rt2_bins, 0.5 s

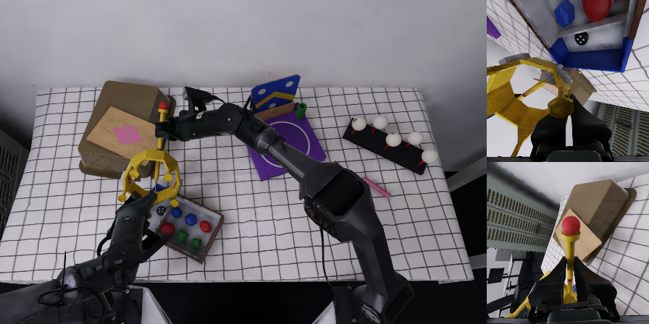R 386 187 177, 18 81 -56, 36 -58 -73, 11. L 231 248 127, 76 18 -63, -53 73 -43, 5. Camera 0 3 850, 41 -2 -91, -1 -100 1

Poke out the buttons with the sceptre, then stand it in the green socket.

0 128 128 128 128 128 128 255 128 128 128 128 128 128 255
